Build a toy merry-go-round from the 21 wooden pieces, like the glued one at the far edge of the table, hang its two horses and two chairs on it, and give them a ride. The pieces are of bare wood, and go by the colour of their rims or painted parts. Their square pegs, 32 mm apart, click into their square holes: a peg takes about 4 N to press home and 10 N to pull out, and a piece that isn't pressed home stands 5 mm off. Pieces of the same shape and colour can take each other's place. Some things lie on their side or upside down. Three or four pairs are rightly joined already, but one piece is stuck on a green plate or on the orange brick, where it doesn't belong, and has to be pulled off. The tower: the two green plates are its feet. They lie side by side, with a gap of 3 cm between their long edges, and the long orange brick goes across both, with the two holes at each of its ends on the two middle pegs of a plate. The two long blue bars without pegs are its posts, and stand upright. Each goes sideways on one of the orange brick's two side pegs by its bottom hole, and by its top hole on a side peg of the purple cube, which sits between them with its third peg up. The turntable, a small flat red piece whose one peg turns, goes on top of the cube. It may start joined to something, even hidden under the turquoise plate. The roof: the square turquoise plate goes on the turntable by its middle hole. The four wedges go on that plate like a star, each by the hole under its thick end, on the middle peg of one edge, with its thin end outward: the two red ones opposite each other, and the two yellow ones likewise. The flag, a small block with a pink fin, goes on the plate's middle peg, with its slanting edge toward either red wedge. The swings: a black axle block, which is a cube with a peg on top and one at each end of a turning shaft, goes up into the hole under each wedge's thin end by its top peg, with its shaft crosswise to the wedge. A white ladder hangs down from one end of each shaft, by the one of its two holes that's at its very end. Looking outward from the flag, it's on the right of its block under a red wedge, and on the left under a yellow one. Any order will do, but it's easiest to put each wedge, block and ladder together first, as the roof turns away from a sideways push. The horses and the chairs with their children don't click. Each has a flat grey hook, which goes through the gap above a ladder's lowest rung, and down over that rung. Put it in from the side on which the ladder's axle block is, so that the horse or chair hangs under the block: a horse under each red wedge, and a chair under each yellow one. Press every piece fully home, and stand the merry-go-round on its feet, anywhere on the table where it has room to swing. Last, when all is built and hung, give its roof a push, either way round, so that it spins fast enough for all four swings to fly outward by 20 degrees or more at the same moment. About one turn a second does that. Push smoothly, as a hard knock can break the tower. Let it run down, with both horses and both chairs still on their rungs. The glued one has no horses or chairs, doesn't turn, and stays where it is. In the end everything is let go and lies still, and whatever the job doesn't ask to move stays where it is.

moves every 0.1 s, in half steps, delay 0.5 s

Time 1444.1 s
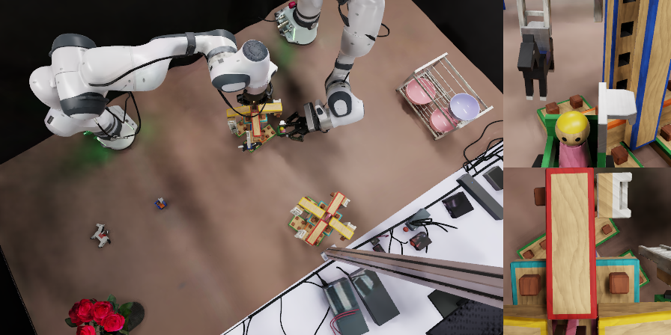C577 R498767373500600501599500511006e382677353 L527814365410543489488499599034e582691447

L479512524493496504490
L488508517494496501490
L493504513494496501490
L494498510494496501490e514494511
L495496507492494502490e517492512
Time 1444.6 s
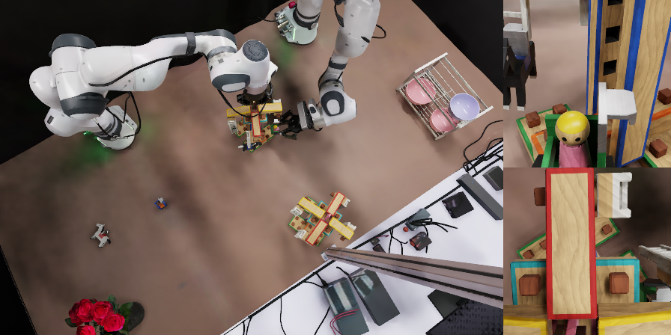C577 R498767373500600501599500511006e382677353 L520816369410542490488497599034e580691447

L496494509492494502490
L496492511491496500490
L498492510491496500490
L497492508491496500490
L497492504492496502490
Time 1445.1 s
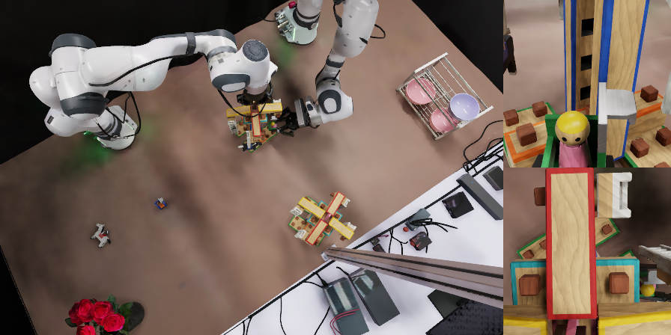C577 R498767373500600501599500511006e382677353 L518818373410542491488496599034e580691447

L496492502494494501490
L497492499494494501490
L496492497492494502490
L498492496492496502490e518496509
L499492494491496500490e518498509
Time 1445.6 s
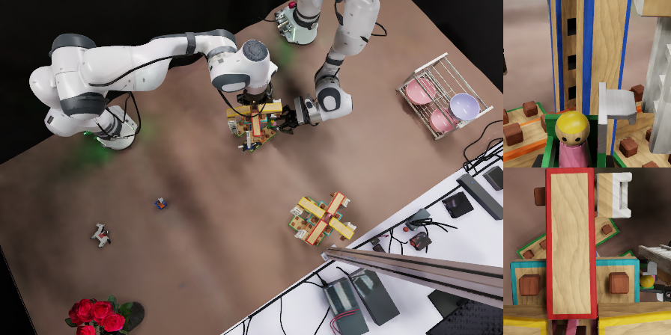C577 R498767373500600501599500511006e382677353 L517818376410542491488496599034e581690448

L499494494491496500490
L500496496494496501490
L499496498494498501490
hold
L498498496
